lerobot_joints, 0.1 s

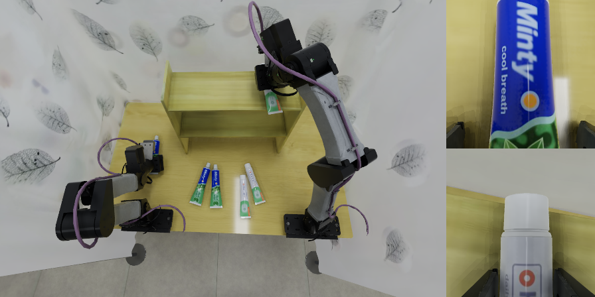R joints 32 112 142 -84 11 15, 393 -105 372, 58 13 -80, 22 -97 0, 31. L joints 7 75 7 17 2 3, 254 334 16, 64 4 -77, 5 -100 -1, 64. Camera -74 -3 896, 40 4 -92, 4 -100 -2
{"right_j1.pos": 31.5, "right_j2.pos": 112.4, "right_j3.pos": 141.9, "right_j4.pos": -84.4, "right_j5.pos": 11.4, "right_j6.pos": 15.3, "right_grip.pos": 35, "left_j1.pos": 6.8, "left_j2.pos": 74.8, "left_j3.pos": 7.2, "left_j4.pos": 17.4, "left_j5.pos": 2.3, "left_j6.pos": 3.3, "left_grip.pos": 72}

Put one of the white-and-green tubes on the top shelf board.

{"right_j1.pos": 31.5, "right_j2.pos": 112.4, "right_j3.pos": 141.9, "right_j4.pos": -84.5, "right_j5.pos": 11.4, "right_j6.pos": 15.2, "right_grip.pos": 65, "left_j1.pos": 6.8, "left_j2.pos": 74.8, "left_j3.pos": 7.2, "left_j4.pos": 17.4, "left_j5.pos": 2.3, "left_j6.pos": 3.3, "left_grip.pos": 27}
